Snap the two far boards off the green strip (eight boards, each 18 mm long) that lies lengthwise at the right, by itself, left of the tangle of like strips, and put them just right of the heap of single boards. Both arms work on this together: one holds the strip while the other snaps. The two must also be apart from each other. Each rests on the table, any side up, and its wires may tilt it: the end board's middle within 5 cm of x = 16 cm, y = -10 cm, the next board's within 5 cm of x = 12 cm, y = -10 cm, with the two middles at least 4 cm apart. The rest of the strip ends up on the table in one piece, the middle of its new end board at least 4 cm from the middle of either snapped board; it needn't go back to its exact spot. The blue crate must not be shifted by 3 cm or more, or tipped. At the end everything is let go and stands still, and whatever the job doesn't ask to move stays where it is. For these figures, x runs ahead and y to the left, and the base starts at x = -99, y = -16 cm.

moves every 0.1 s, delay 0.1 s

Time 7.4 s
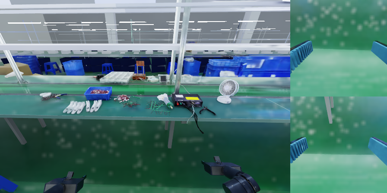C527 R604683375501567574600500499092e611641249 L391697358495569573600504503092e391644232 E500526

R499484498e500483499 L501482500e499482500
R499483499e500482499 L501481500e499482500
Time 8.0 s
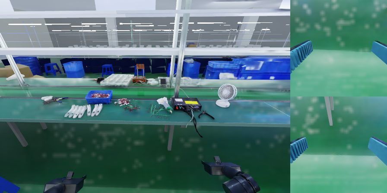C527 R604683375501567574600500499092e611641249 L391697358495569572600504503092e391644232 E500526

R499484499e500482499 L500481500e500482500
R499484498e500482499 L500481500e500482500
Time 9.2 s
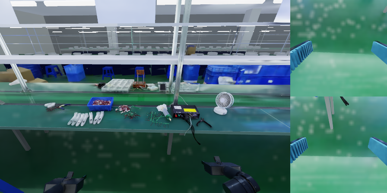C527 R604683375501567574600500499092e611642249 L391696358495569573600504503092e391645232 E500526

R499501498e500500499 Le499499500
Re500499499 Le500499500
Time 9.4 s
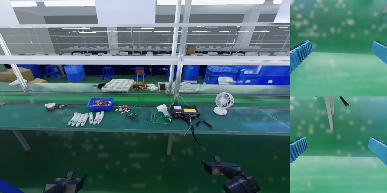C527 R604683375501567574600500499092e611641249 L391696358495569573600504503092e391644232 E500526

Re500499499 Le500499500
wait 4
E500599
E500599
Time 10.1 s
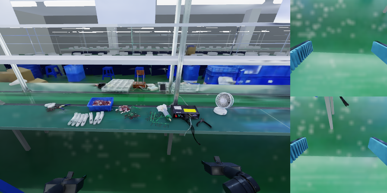C535 R604681374501567574600500499092e611639248 L391694356495569573600504503092e391642231 E500535

E500556
E500513
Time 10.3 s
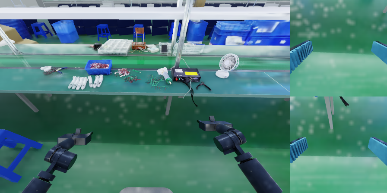C546 R604677373501567574600500499092e611635247 L391690355495569573600504503092e391638229 E500545

hold
hold
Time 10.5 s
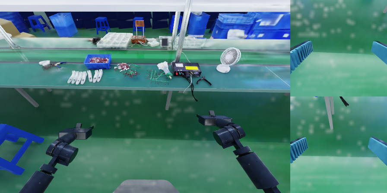C546 R604677373501567574600500499092e611635247 L391690355495569573600504503092e391638229 E500546

R495497499499503504468 L505496499498501496460
R491495497497506509468 L509493497495501493460
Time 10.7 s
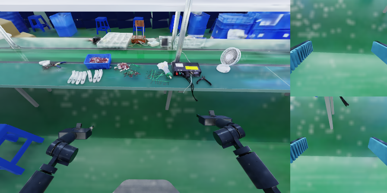C546 R603677372501568574600501498075e610635247 L392690354497570571600501503074e390638230 E500546

R481491493495511517485e498498507 L515486495491502487460
R474488490493516523500e491499508 L522481493488502481474
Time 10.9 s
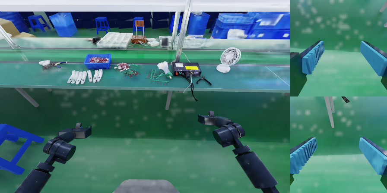C546 R600676370498570571598514488062e609635248 L395687353504574567600492503042e386637233 E500546

R467485486490521527500 L527475492484502478488
R461481485487525532500 L531472490482502476500
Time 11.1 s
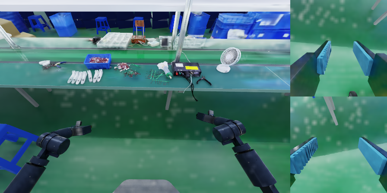C546 R593673367494575566591532472061e604635250 L401683351518580557597476502032e381635239 E500546

R455479483485529533500 L533469490481501477500
R453477482483532534500 L534468490480500479500
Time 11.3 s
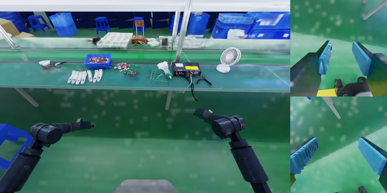C546 R587670365490579561577545455061e597634253 L407678349530582549593463505031e378634245 E500546

R452477481482533531500 L532469491481499484500
R453477481481534529500 L529471492483498488500
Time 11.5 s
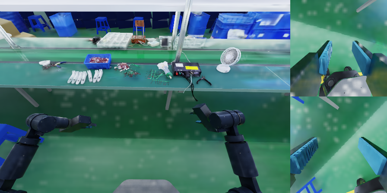C546 R575665359483584551542553426061e583631258 L415670347543584534585450515031e378630256 E500546

R455478481482533524500 L528473492483495493500
R458479481483532520500e471483512 L527474492483492497500
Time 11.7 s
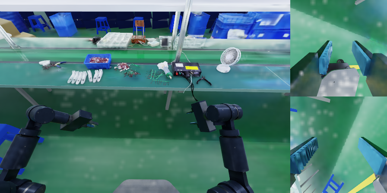C546 R567661356480587546519549415061e576628261 L419666345547584527582448522031e379629261 E500546

R458479481483533516500e475484508 L529473491482490498500
R461480480483533513500 L530472491480488498500
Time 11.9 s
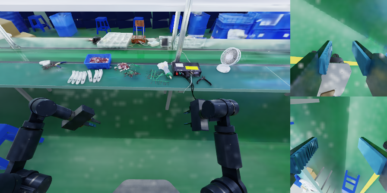C546 R557656351478590538481534408061e567623263 L426659343547587516577451539031e385625270 E500546

R458478477483537510500 L531471491479487499500
R455478474483540508500 L532470490479486500500
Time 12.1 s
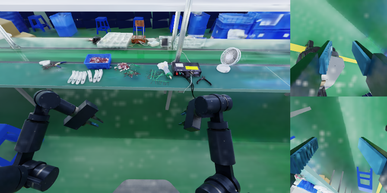C546 R548652346481593531452519414061e562619265 L433654341547588507572458555031e391622277 E500546

R455477473484540506500 L531471491479485502500
R456478472484541504500 L530472491480485502500
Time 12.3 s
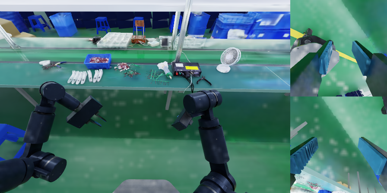C546 R540648341483595527433509426061e559616266 L438649339546589500567466566031e396619282 E500546

R458479473487541501500 L528473492482485503500
R459479474488541499500 L526476492483486503500e519478519
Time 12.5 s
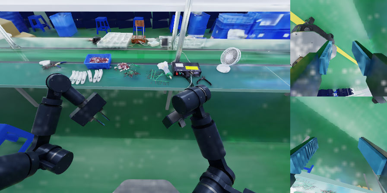C546 R530643335489598519410499456061e559612272 L446643337544589490557481580031e404613288 E500546

R465482477490536498500e500472529 L521479494486489503500e511481516
R469483479492531497500e500470528 L517483495488490503500
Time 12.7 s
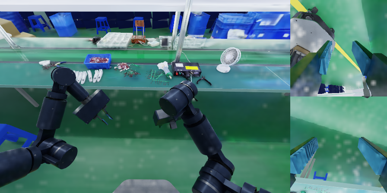C546 R521639329494599513401497484061e559606277 L450638335543589484549492587031e408609291 E500546

R480488487496519497500 L513488496492493502500
R488492493498511498500 L508492497495496502500
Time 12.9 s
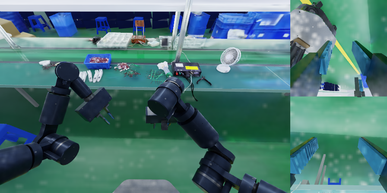C546 R517637327498599511400498497061e558602281 L453636334543588481545498589031e410607293 E500546

R495497497499506499500 L503496499498498501500e495496504
R499499499 L501498500e491499502
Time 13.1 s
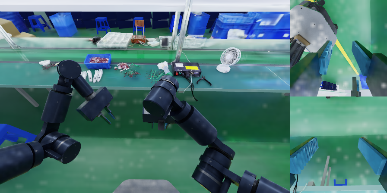C546 R516636325500600509400500505061e558600282 L454635334542588479542502591031e411605294 E500546

hold
hold
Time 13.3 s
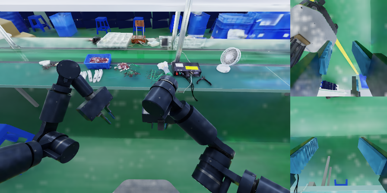C546 R516636325500600509400500505061e558599282 L454635334542588479542501591031e410605294 E500546

hold
B505500500
B510500500
B515500500
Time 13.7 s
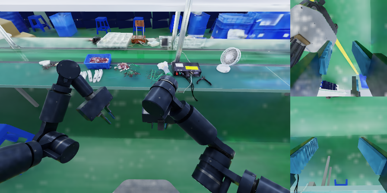C546 R516636325500600509400500505061e558599283 L454635334542588479542501591031e410605294 E500546

B519500499
B520500499
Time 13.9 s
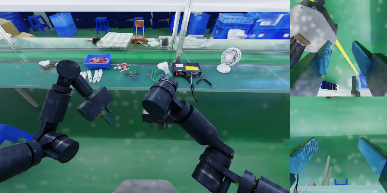C546 R516636325500600509400500505061e558599282 L454635334542588479542501591031e410605294 E500546

B521500500
B521500500
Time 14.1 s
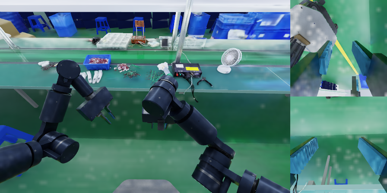C546 R516636325500600509400500505061e558599282 L454635334542588479542501591031e410605294 E500546

B521501500
B521501499
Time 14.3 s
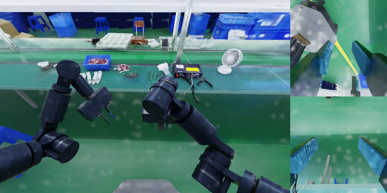C546 R516636325500600509400500505061e558599282 L454635334542588479542501591031e410605294 E500546

B521501499
B521501499
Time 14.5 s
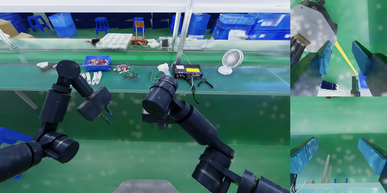C546 R516636325500600509400500505061e558599282 L454635334542588479542501591031e410605294 E500546

B521501500
B520501500
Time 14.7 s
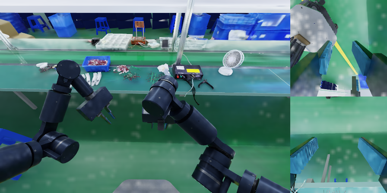C546 R516636325500600509400500505061e558599282 L454635334542588479542501591031e410605294 E500546

B520501500
B520501500
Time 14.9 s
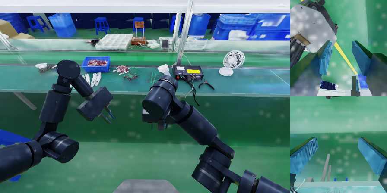C546 R516636325500600509400500505061e558599282 L454635334542588479542501591031e410605294 E500546

B521501499
B521501500
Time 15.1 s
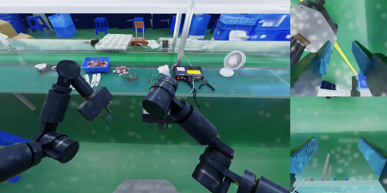C546 R516636325500600509400500505061e558599282 L454635334542588479542501591031e410605294 E500546

B521501500
B521501500
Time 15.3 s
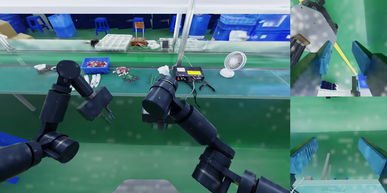C546 R516636325500600509400500505061e558599282 L454635334542588479542501591031e410605294 E500546

B521502499
B521502499
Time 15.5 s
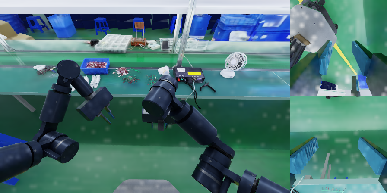C546 R516636325500600509400500505061e558599282 L454635334542588479542501591031e409605294 E500546

B521502499
B521501500
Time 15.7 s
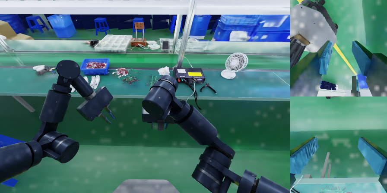C546 R516636325500600509400500505061e558599282 L454635334542588479542501591031e410605294 E500546

B520501500
B520501499
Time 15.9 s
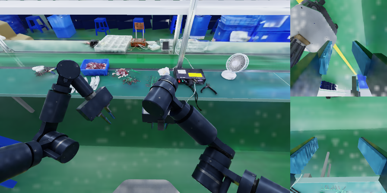C546 R516636325500600509400500505061e558599282 L454635334542588479542501591031e410605294 E500546

B520501499
B521501499
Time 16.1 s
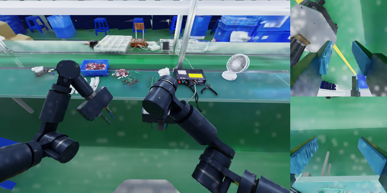C546 R516636325500600509400500505061e558599282 L454635334542588479542501591031e410605294 E500546

B521501499
B521501500
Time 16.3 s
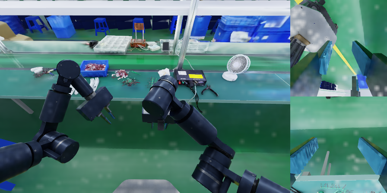C546 R516636325500600509400500505061e558599282 L454635334542588479542501591031e410605294 E500546

B521501499
B521502499
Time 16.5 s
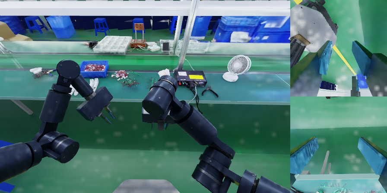C546 R516636325500600509400500505061e558599282 L454635334542588479542501591031e410605294 E500546

B521502499
B521502499
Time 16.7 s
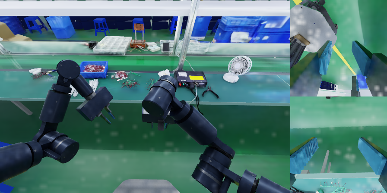C546 R516636325500600509400500505061e558599282 L454635334542588479542501591031e410605294 E500546

B521501500
B521501500
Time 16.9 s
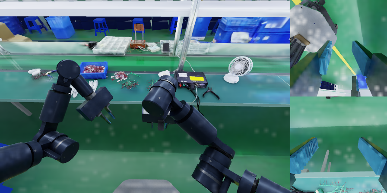C546 R516636325500600509400500505061e558599282 L454635334542588479542501591031e410605294 E500546

B520501499
B520501499
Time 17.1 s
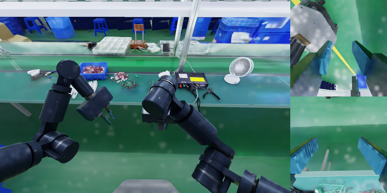C546 R516636325500600509400500505061e558599282 L454635334542588479542501591031e410605294 E500546

B520501499
B521501499
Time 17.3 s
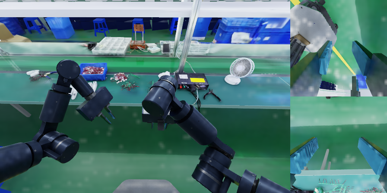C546 R516636325500600509400500505061e558599282 L454635334542588479542501591031e410605294 E500546

B521501500
B521501500
